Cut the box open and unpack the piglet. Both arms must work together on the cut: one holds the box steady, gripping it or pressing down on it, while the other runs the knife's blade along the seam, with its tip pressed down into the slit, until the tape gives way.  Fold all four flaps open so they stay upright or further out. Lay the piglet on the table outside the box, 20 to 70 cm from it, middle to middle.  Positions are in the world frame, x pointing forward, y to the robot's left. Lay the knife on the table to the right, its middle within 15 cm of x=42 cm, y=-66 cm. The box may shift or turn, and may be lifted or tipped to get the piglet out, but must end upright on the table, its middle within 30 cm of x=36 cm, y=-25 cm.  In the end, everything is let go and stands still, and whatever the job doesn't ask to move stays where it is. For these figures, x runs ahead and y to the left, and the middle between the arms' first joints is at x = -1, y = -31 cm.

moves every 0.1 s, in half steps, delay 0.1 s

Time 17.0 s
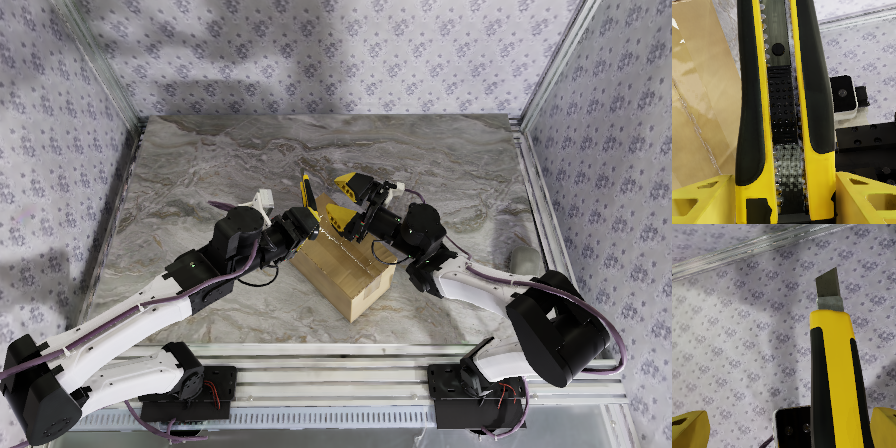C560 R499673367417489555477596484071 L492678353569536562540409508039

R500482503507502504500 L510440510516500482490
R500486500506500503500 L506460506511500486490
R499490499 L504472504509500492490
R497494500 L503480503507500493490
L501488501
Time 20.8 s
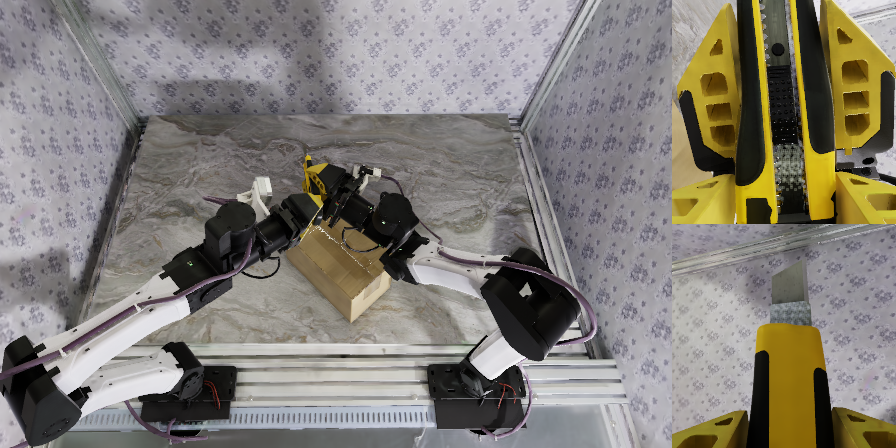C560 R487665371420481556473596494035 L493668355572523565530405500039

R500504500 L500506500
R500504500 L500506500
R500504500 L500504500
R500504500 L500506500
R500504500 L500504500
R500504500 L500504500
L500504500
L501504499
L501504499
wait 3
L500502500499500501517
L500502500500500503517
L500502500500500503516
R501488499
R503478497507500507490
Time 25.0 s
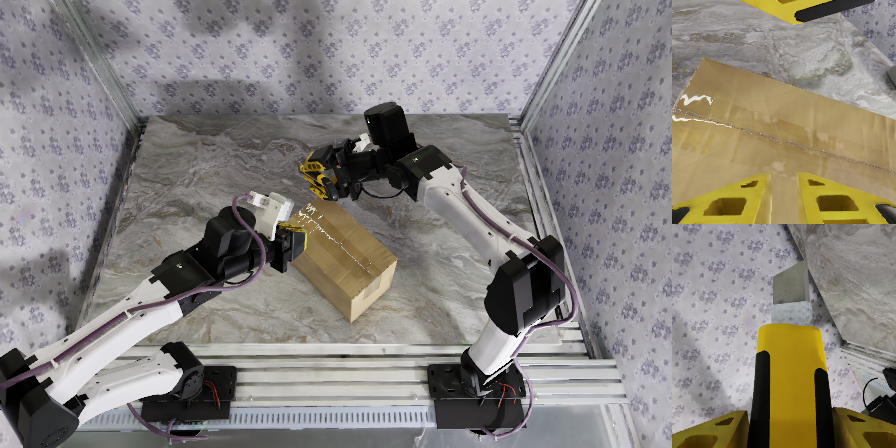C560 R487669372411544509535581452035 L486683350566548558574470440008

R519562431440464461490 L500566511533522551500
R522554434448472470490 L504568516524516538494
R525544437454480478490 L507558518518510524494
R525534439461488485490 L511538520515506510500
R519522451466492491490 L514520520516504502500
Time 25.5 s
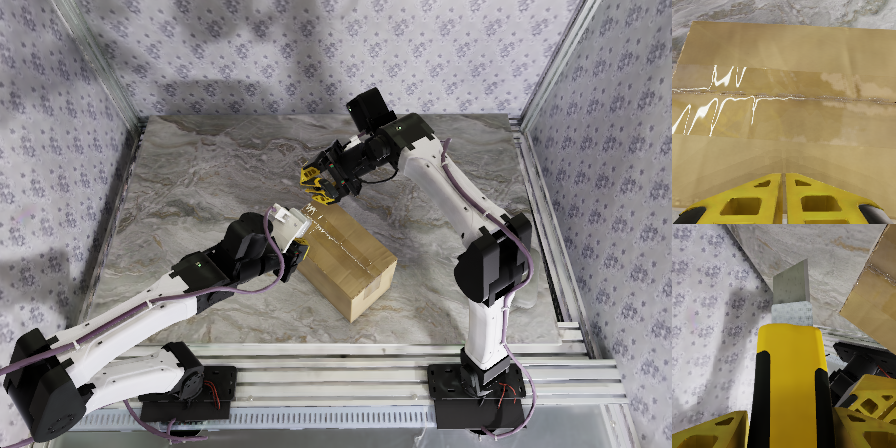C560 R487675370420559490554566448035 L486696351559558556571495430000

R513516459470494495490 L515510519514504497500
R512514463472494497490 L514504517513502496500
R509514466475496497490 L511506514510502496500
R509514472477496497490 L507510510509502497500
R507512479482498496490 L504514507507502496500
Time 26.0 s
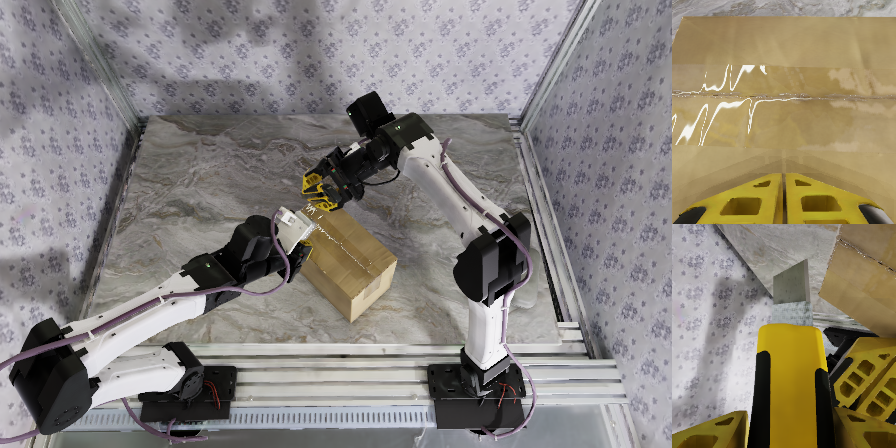C560 R488676366421559484556561445035 L487699353559556557570498429000

R507510485487500496490 L503520506
R506506492493500496490 L501520504
R504500499 L499522501
R503500500 L499522499
L499522499
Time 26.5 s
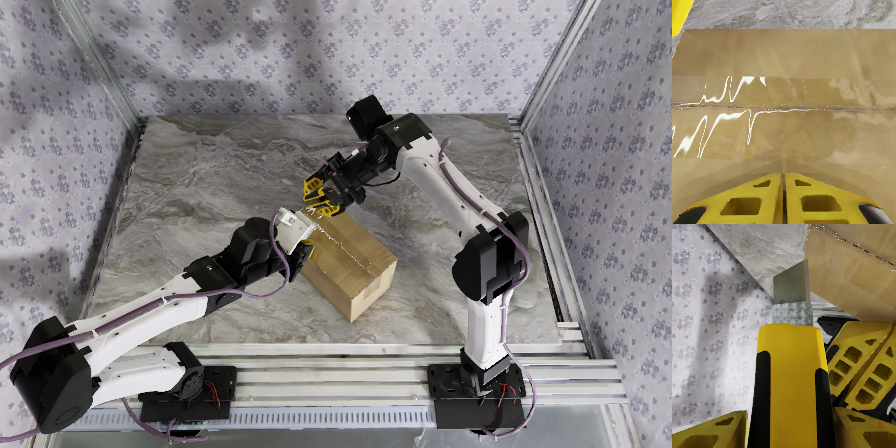C560 R489677363422559479558557441035 L488699354561553559570499429000

L496522499
L496522499
L497522497497502506500
L497520494496502507500
L496520496496500507500
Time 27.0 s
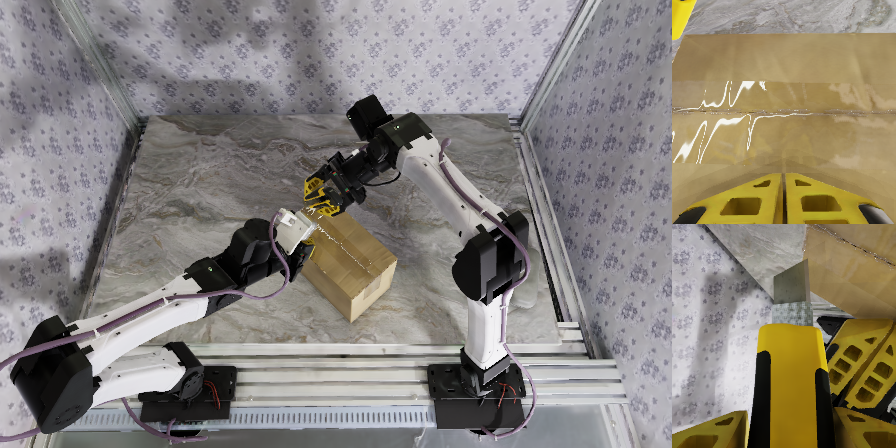C560 R489677364422559479558556441035 L489699354562551560570499429000

L494520494494500506500
L494520494494500506500
L494520494494500506500
L494520494494500506500
L494518494494500506500
L494518494494500506500
L494518494494500506500
R501516501500502500490 L494522494494500506500
R503530500500504500490 L494524494494500506500
R503540500 L494524494494500506500
R503532500 L494522494494500506500
R501510501507504504490 L494522494494500506500
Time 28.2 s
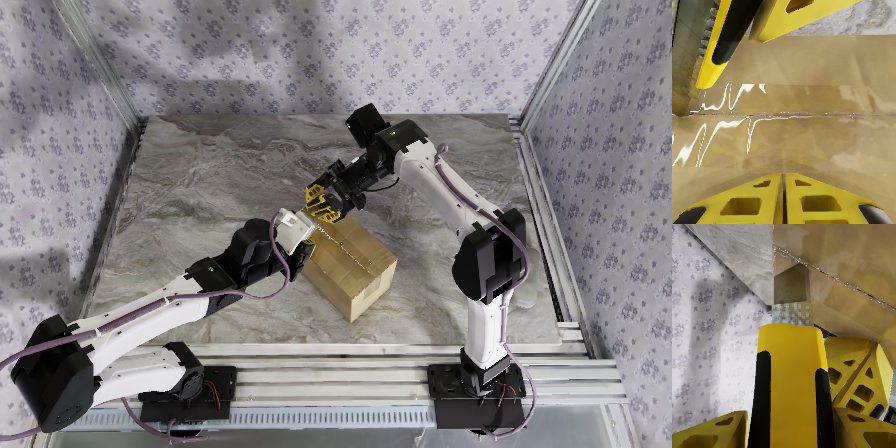C560 R489683363423559477559553439035 L489699355562550560570500428000

R504510496508504503490 L494522494494500506500
R510512490507504502490 L493522493494500506500
R516516485506504500490 L493522493494500506500
R521516479 L493522493493500507500
R526518475499504496490 L493524493493500507500
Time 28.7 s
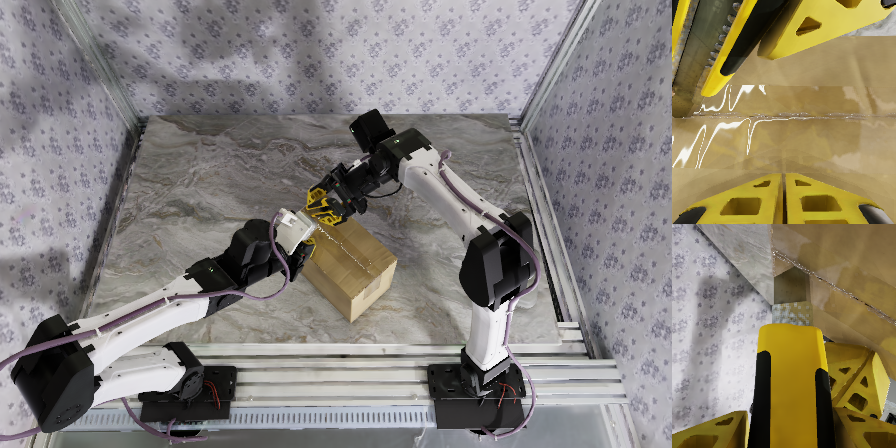C560 R490684362420557480557558442035 L489699355562550560570500428000

R530516471497504494490 L494522494493500507500
R533514468497504494490 L494520494494500506500
R536514465496504493490 L494520494494500506500
R536512462497504494490 L494520494494500506500
R537512461499504493490 L493522493493500507500
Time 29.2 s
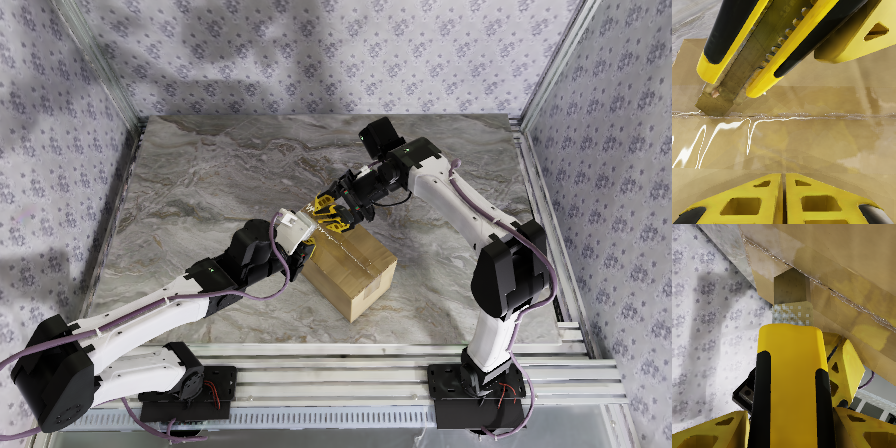C560 R494685359420556480556559442035 L489699355562550560570500428000

R537510461499504493490 L493522493493500507500
R536508462499502493490 L493522493493500507500
R536508462500502494490 L494520494494500506500
R539506459500502494490 L494520494494500506500
R539506457499502493490 L494520494494500506500
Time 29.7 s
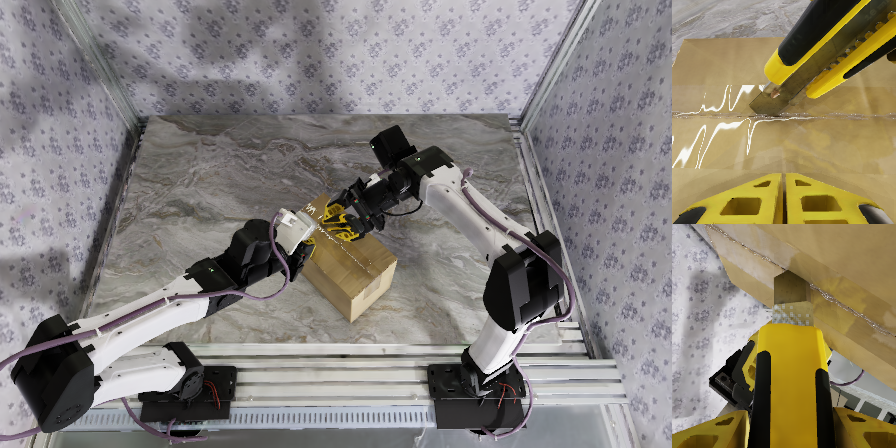C560 R499686353420557481556559441035 L489699355562550560570500428000

R537504458 L493522493493500507500
R536500459 L493522493493500507500
R537500458 L493522493493500507500
R537498458 L494522494493500507500
R537500458 L494522494493500507500
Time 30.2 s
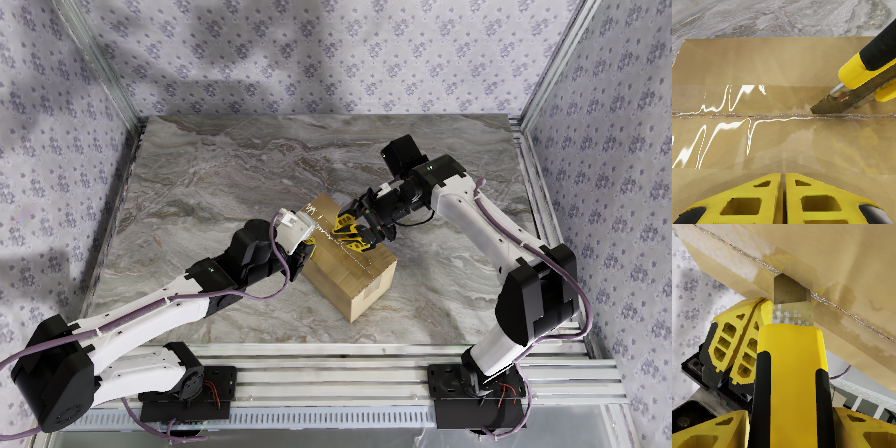C560 R504686348421558480556557440035 L489699355562550560570500428000

R539500459 L494520494494500506500
R539502459 L493518493494500506500
R539502459 L493516493494500506500
R539504459 L493518493494500506500
R537504458 L493520493494500506500
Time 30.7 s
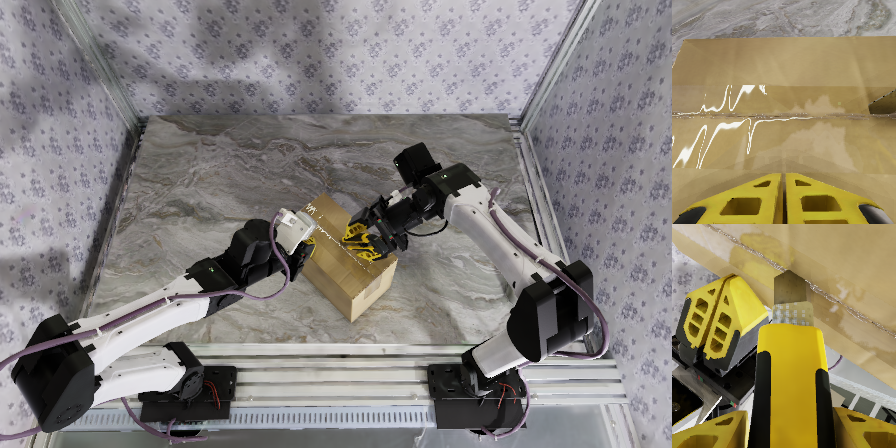C560 R509685343421558481556558441035 L489699355562550560570500428000

R537506458 L493520493493500507500
R537506458 L493520493493500507500
R537506458 L493520493493500507500
R537506458 L493518493494500506500
R539508457 L493518493494500506500
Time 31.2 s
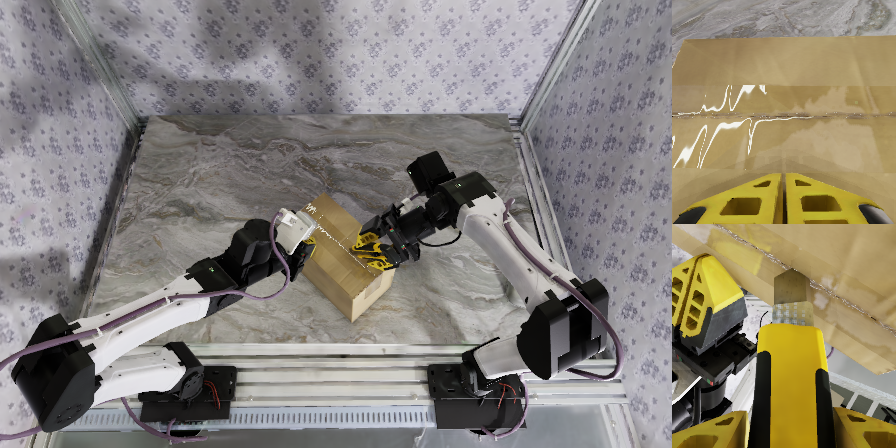C560 R514685338420557481556558441035 L489699355562550560570500428000

R539508457 L493518493494500506500
R539508457 L493520493493500507500
R536508457 L493520493493500507500
R534508458 L493520493494500506500
R534506458 L493518493494500506500
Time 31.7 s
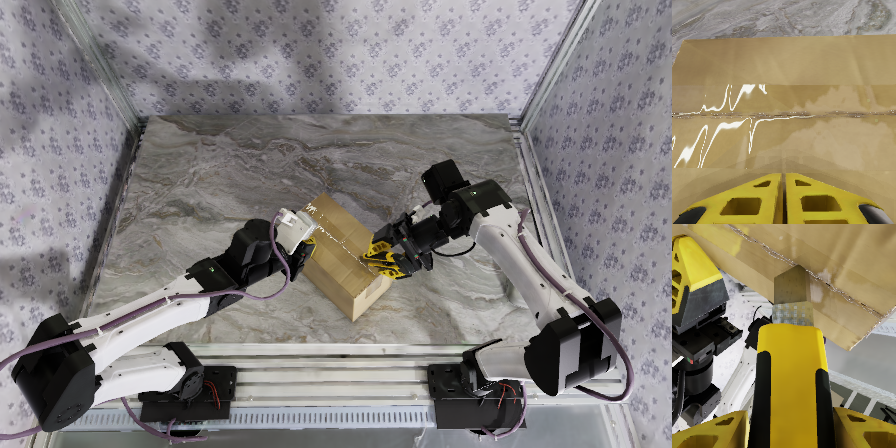C560 R519684333420557482556559441035 L489699355562550560570500428000

R533504459 L493518493494500506500
R533504459 L493518493494500506500
R513488465504500487490 L493518493494500506500
R493474470513500479490 L493518493494500506500
R472476483523500469490 L493518493494500506500
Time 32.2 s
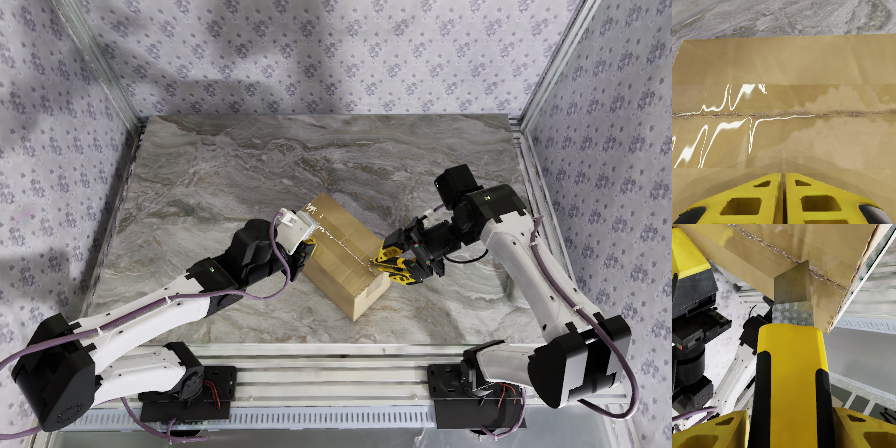C560 R523683330422560483557559442035 L489699355562550561570500428000

R460482497530504465490 L493518493494500506500
R457500511534510461490 L492518494494500506500
R457510528539514459490 L493518493494500506500
R453512540543516461490 L493518493494500506500
R451514550546518461490 L493518493494500506500
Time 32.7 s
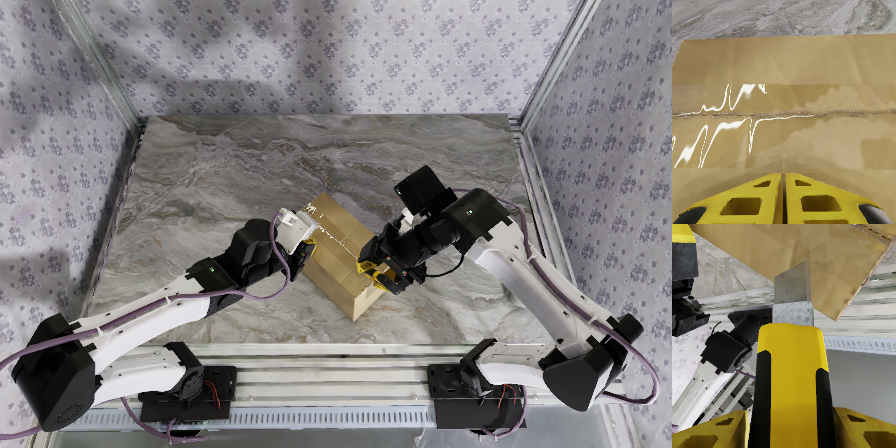C560 R514680325438578489573552456035 L489699355562550561570500428000

R450518557546518464490 L493518493494500506500
R454516559546516469490 L493520493494500506500
R461510558541516476490 L493520493494500506500
R468506553537516483490 L493518493494500506500
R473502549531514489490 L493518493494500506500
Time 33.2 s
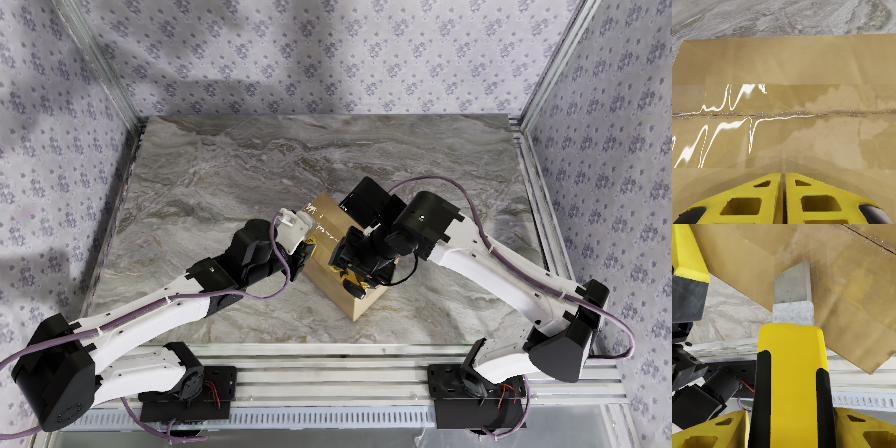C560 R504686329457590505584541465035 L489699355562550561570500428000

R474498545527512493490 L493518493494500506500
R474496539524510496490 L493518493494500506500
R476496535523508497490 L493518493494500506500
R477494531523508497490 L493518493494500506500
R477494531521508499490 L493518493494500506500
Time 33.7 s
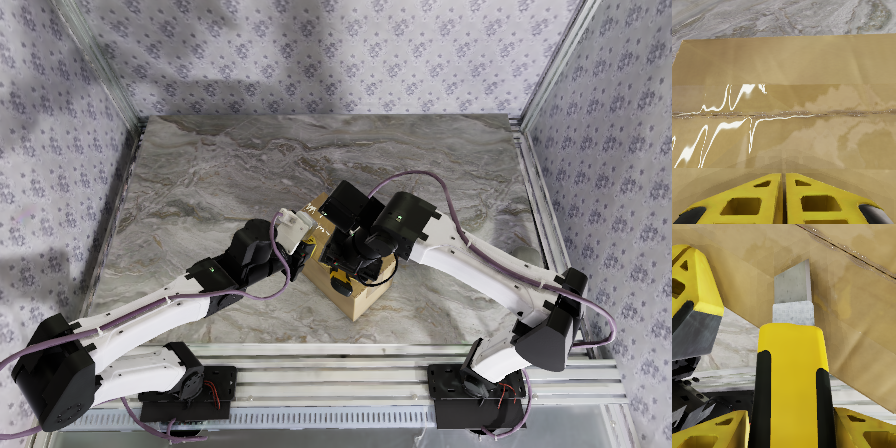C560 R501688333465593513587537468035 L489699355562550561570500428000

R476494529521508499490 L493518493494500506500
R481492527518508502490 L493518493494500506500
R484490524517508503490 L493520493494500506500
R488488520516508504490 L493518493494500506500
R488488520513508504490 L493518493494500506500
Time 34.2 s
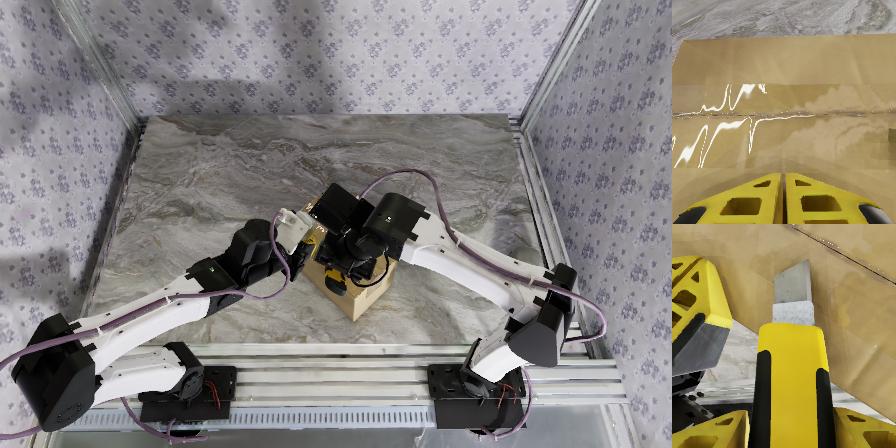C560 R499689335468593517588536469035 L489699355562550561570500428000

R487488518513506504490 L493518493494500506500
R487488518513506504490 L493518493494500506500
R490490515511506506490 L493518493494500506500
R493492510508504503490 L493518493494500506500
R496494507506502503490 L493520493494500506500
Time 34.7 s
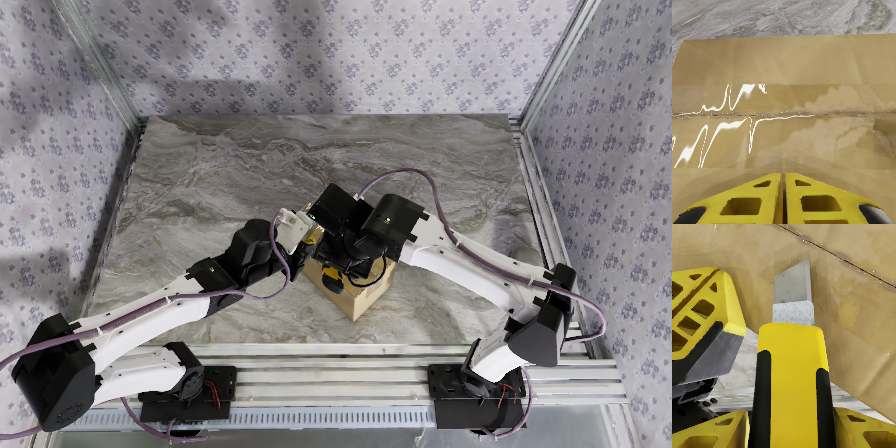C560 R498688336467592521587538468035 L489699355562550561570500428000

L493520493494500506500
L493518493494500506500
L493518493494500506500
R503500497 L493518493494500506500
R503500497 L493518493494500506500
R503500497 L493518493494500506500
R503500497 L493518493494500506500
R503500497 L493518493494500506500
R503500497 L492518494494500506500
R503500497 L492518494494500506500
R506508500 L493520493494500506500
R510516502 L494520491494500506500
R513522504 L493518493494500506500
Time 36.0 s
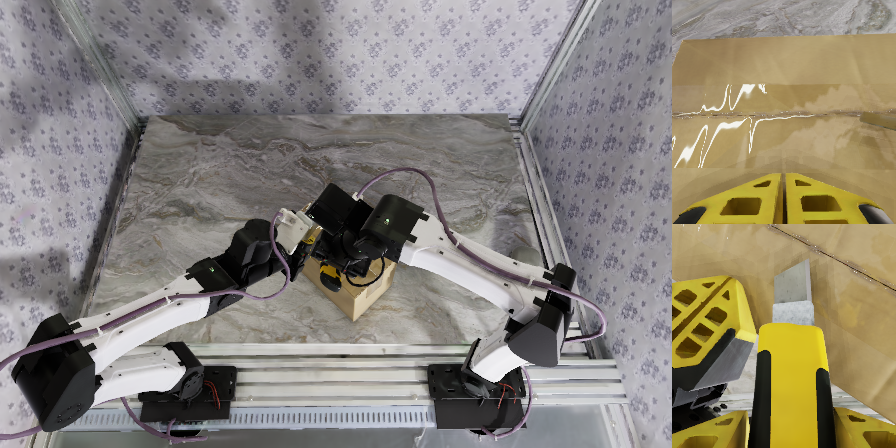C560 R497688337467591523586540468035 L489699355562550561570500428000

R514520509 L493518493494500506500
R511514511 L493518493494500506500
R513518513 L493518493494500506500
R508514509 L493518493494500506500
R510512507 L493518493494500506500
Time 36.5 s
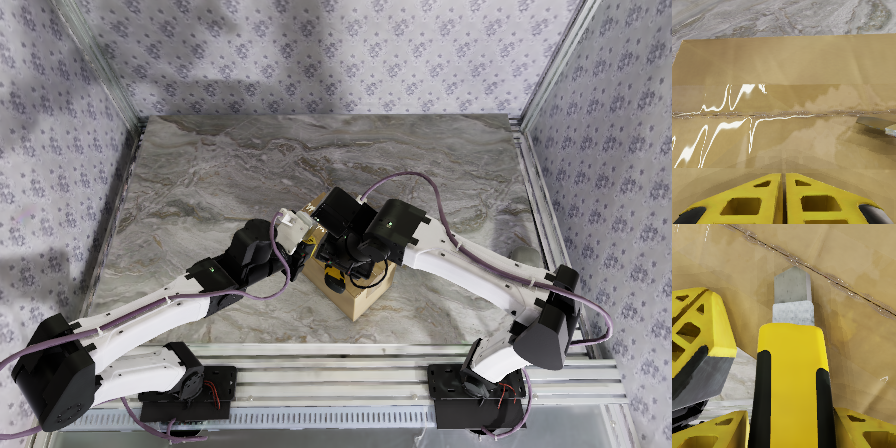C560 R499692338467591524586539468035 L489699355562550561570500428000

R510510507500498500490 L493518493494500506500
R508510506 L493518493494500506500
R511504509504498496490 L493518493494500506500
R513496510507496493490 L493518493494500506500
R511496509506498494490 L493520493494500506500
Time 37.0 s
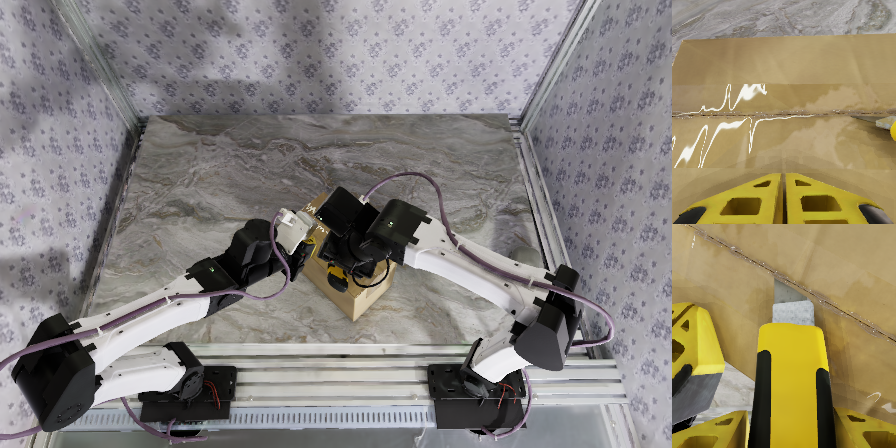C560 R501693339468592524586539468035 L489699355562550561570500428000

R511496509506498494490 L493520493493500507500
R511494509504500496490 L493518493494500506500
R510496507504500496490 L493518493494500506500
R510496507504500496490 L493518493494500506500
R510496507504500496490 L493518493494500506500
R510496507 L493518493494500506500
R508496506 L493518493494500506500
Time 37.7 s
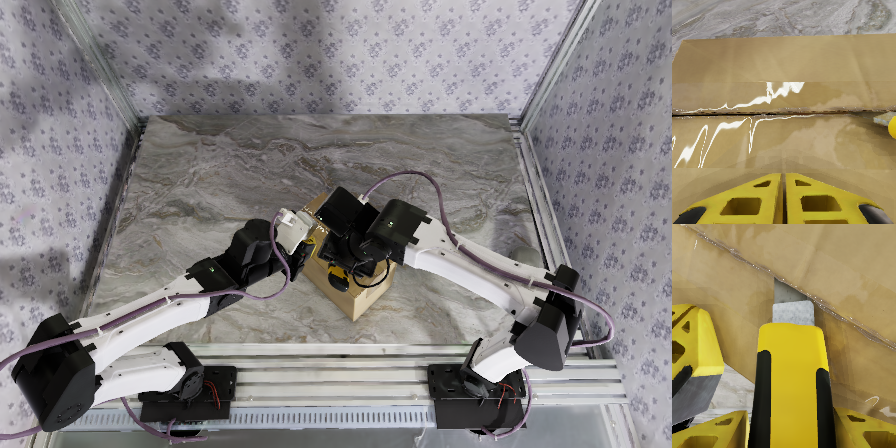C560 R501693340468591525587538470035 L489699355562550561570500428000

R507496504 L493518493494500506500
R506496503 L493518493494500506500
R504496501 L493518493494500506500
R503496500 L493518493494500506500
R504498501 L493518493494500506500
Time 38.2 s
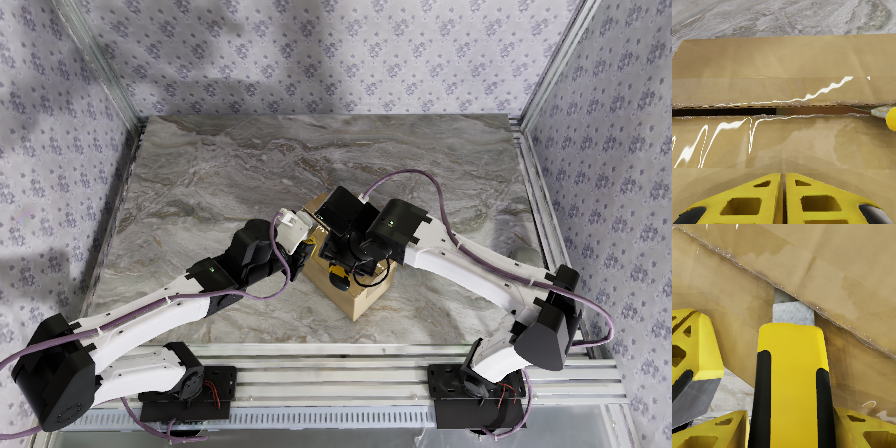C560 R501693340469591526588538471035 L489699355562550561570500428000

L493518493494500506500
L493518493494500506500
L493518493494500506500
R507488504 L492518494494500506500
R510476510 L492518494494500506500
R515464513503498500490 L493518493494500506500
R521462516 L494520491494500506500
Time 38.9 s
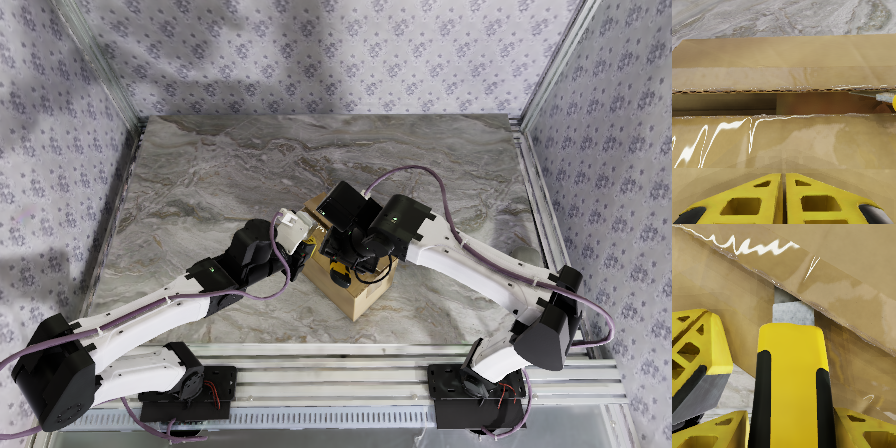C560 R502689341468591526587539471035 L489699355562550561570500428000

R531466520501494499490 L493520493493500507500
R535464522503492500490 L493518493494500506500
R538472525503488503490 L493518493494500506500
R541478525501484504490 L493518493494500506500
R539498526500482506490 L493518493494500506500
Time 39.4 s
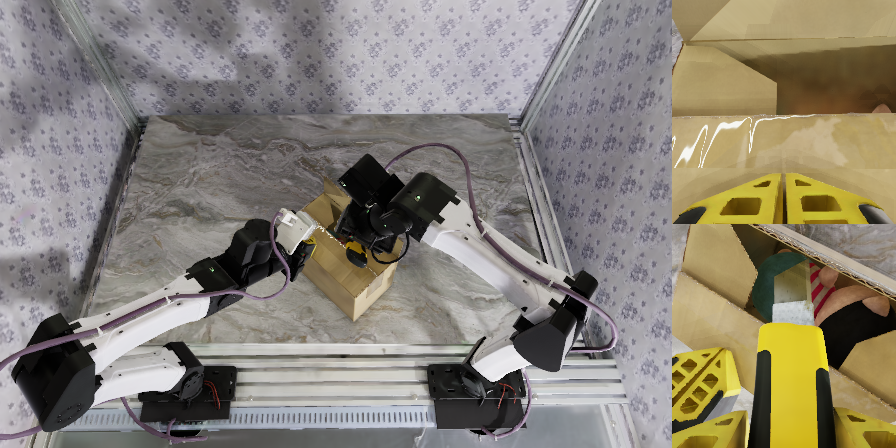C560 R511682349469590530587540471035 L489699355562550561570500428000

R532516524500480508490 L493518493494500506500
R524538519500478508490 L493518493494500506500
R517556517498478510490 L493518493494500506500
R496538510503466509490 L483490486494500506500
R480516503506456506490 L476462478494500506500
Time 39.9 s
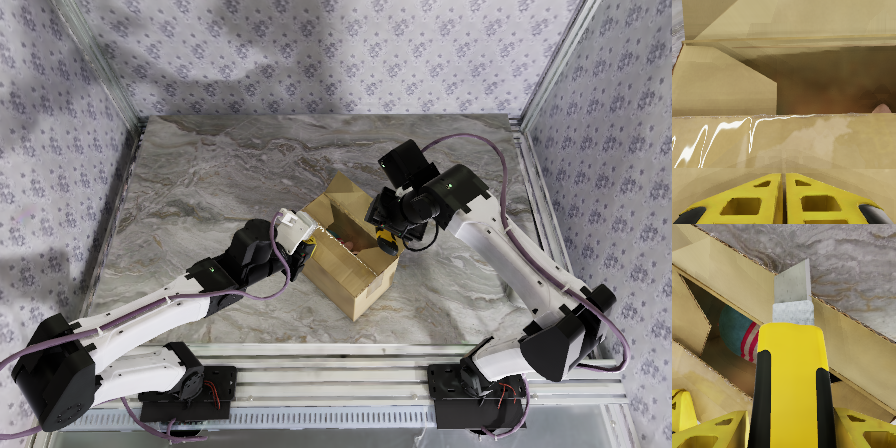C560 R525686355471591530589537474035 L489699355562550560570500428000

R469500497508456506490 L473454476493500507500
R470496493508454503490 L462440470
R473492490510450502490 L452420468
R476490490507456502490 L456414475507502493500
R480490488506454500490 L455398477513502487500
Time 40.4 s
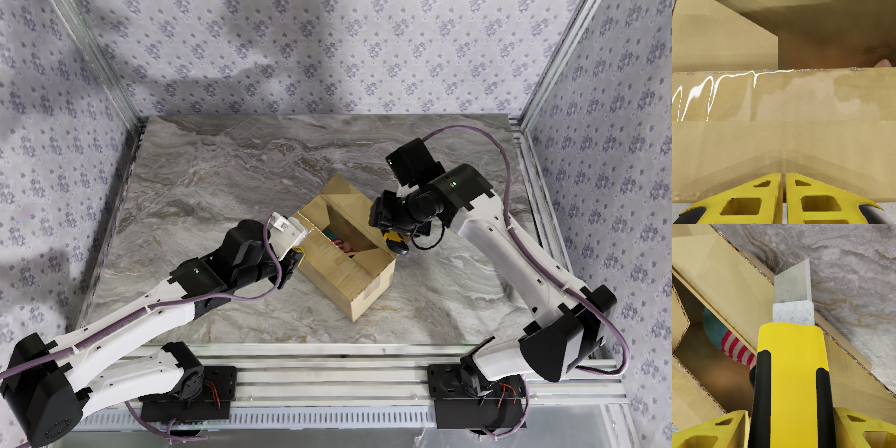C560 R525686356468590529594534497035 L478702347554565554571500429000

R480492486504452499490 L463368483522504476500
R478498486501462501490 L487356496529506469500
R476504487497472503490 L510356510534506466500
R476506487496476504490 L520364514533506468500
R478504488497470503490 L503356509533506468500
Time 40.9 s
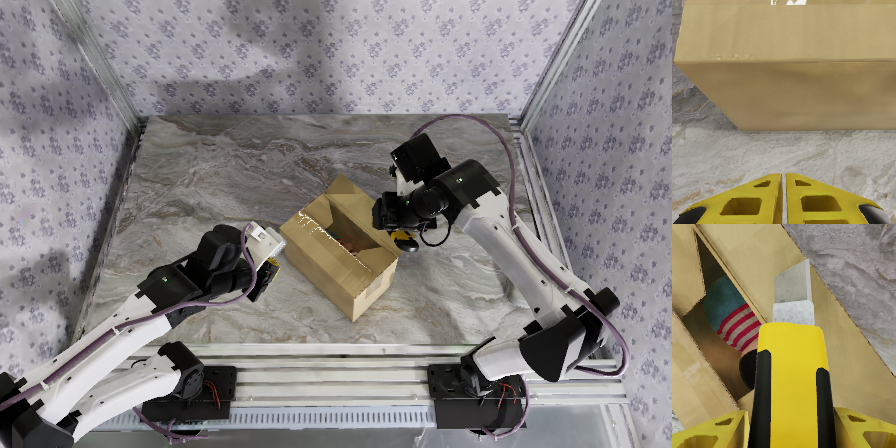C560 R526684355468591528595530513035 L470701341550571550571499429000

R475504491497474503490 L504352513536504465500
R473506493496478504490 L512352519540504464500
R473508493496474504490 L508354511539506465500
R475510491496470501490 L498352507537506467500
R473510493494474503490 L503352511539506465500
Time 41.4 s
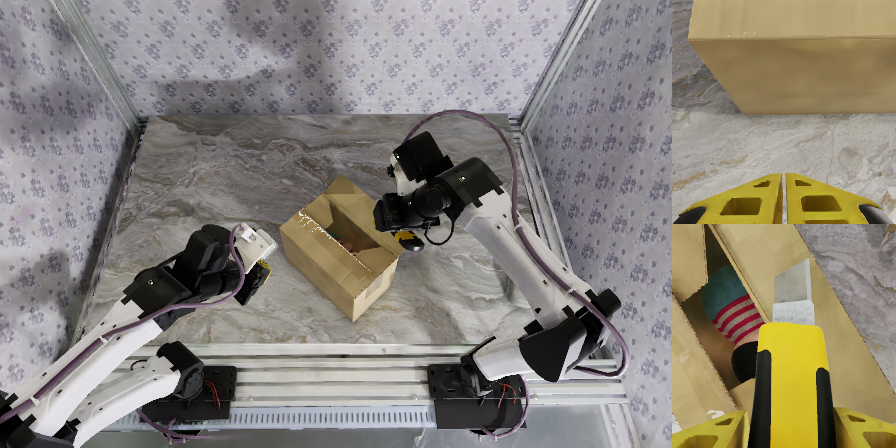C560 R527682354468591527593526525035 L465697338550572548571498430000

R472512494493480504490 L515358516541506465500
R475514494496470501490 L524372519539508468500
R475514494497460497490 L525378523540506469500
R476512495500450494490 L528374526540504469500
R475512497502444493490 L528372529541504468500
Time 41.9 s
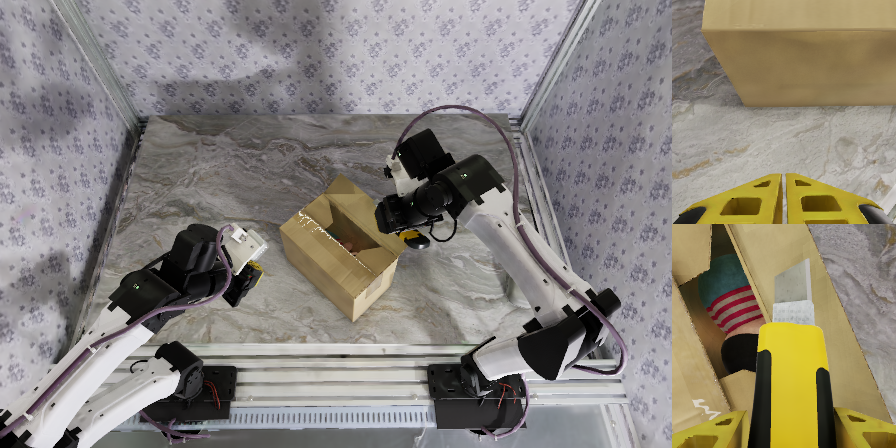C560 R528682354468591526591521537035 L463695337552571548570497429000

R477514497503440492490 L527382527540504469500
R477516497502438490490 L524406524533502474500
R476516495502438490490 L521432527526500481500
R476518495502438490490 L518450527520500486500
R477518497502438490490 L515462524516500487500
